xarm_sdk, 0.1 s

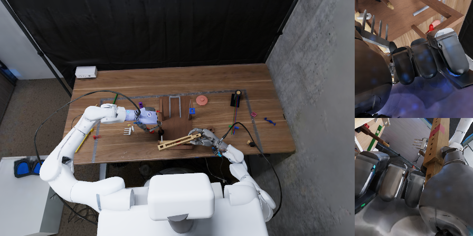R 370 -81 185, -28 96 2, -96 -28 1, 27, tips -60 -148 236, -58 -183 236, -27 -148 136, -6 -149 133, 15 -156 127. L 433 125 221, 19 0 -98, 43 -90 8, 50, tips -58 144 230, -59 205 231, -23 156 128, -4 159 124, 14 165 116. Camera -113 17 1304, 48 -2 -87, -4 -100 0
right.set_servo_cartesian([370.5, -81.4, 185.4, 22.9, 89.0, 129.2])
right.set_gripper_position(241)
right.move_thumb(-60.0, -148.3, 235.7)
right.move_index(-58.0, -183.4, 236.1)
right.move_middle(-27.1, -148.3, 136.5)
right.move_ring(-5.8, -149.4, 133.4)
right.move_little(15.1, -155.8, 127.4)
left.set_servo_cartesian([433.4, 125.0, 221.1, 175.3, -10.0, 26.3])
left.set_gripper_position(449)
left.move_thumb(-58.1, 143.7, 230.5)
left.move_index(-59.5, 205.5, 230.7)
left.move_middle(-22.9, 156.4, 128.2)
left.move_ring(-4.5, 158.7, 123.6)
left.move_little(13.6, 165.1, 116.2)

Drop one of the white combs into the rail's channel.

right.set_servo_cartesian([370.3, -81.5, 185.1, 22.1, 89.1, 128.6])
right.set_gripper_position(0)
right.move_thumb(-60.1, -148.1, 235.8)
right.move_index(-58.0, -183.5, 236.1)
left.set_servo_cartesian([422.6, 111.1, 233.3, 175.0, -6.8, 24.5])
left.set_gripper_position(34)
